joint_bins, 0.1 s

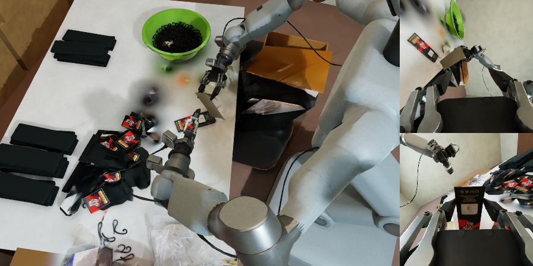R joints 13 54 -88 67 95 12 -58, 486 35 218, -6 97 -24, 91 -5 -41, 63. L joints -46 -20 119 -92 -133 37 51, 433 190 308, 20 -95 -25, -1 -25 97, 82. Camera 151 695 1192, 24 -45 -86, -87 -49 1

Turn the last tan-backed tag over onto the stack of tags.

131 128 125 130 118 134 135 150 128 128 128 128 128 128 128 209
